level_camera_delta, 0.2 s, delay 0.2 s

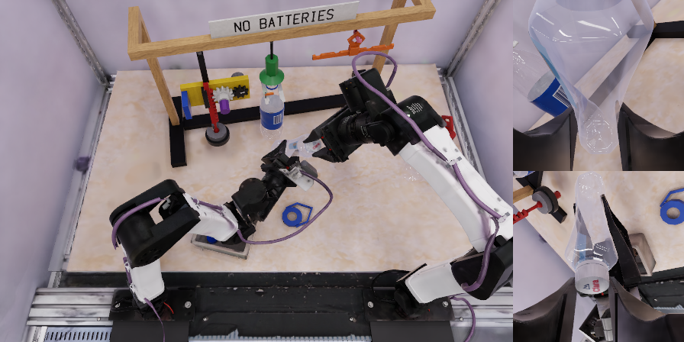R 100 678 439, -35 82 45, 53 57 -63, 29. L 55 775 493, 55 -12 82, 71 58 -39, 34. Camera 960, -3 87 49, 100 4 0

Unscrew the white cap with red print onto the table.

R502497499537414452471 L498500501500499500466
